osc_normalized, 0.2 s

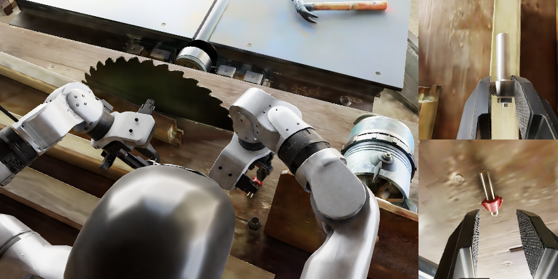R 324 -22 46, 6 -7 -100, 39 92 -4, 31. L 260 142 84, 8 -65 -76, -99 1 -11, 17. Camera -73 -72 672, 57 19 -80, 32 -95 0

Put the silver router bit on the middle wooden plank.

[0.010, -0.003, -0.049, -0.054, 0.025, 0.039, 0.26, 0.000, 0.003, -0.024, 0.000, 0.000, 0.000, 1.00]
